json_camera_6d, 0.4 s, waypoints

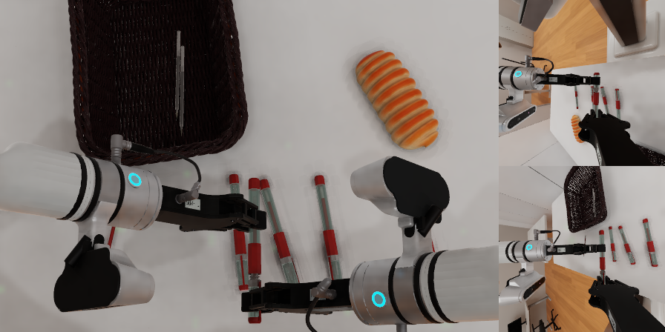R 9 141 698, -70 20 69, 71 21 67, 13. L 2 59 723, 72 19 67, -70 22 69, 12. Camera 848, -1 -28 -96
{"right": {"position": [0.009, 0.141, 0.698], "rotation": [0.011, -0.957, 0.288, 0.715, 0.209, 0.667], "gripper": 0.013}, "left": {"position": [0.002, 0.059, 0.723], "rotation": [0.014, 0.957, -0.289, -0.695, 0.217, 0.685], "gripper": 0.012}}

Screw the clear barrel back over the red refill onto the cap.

{"right": {"position": [0.009, 0.140, 0.698], "rotation": [0.003, -0.959, 0.283, 0.804, 0.171, 0.570], "gripper": 0.000}, "left": {"position": [0.002, 0.063, 0.722], "rotation": [0.014, 0.957, -0.288, -0.783, 0.190, 0.592], "gripper": 0.000}}
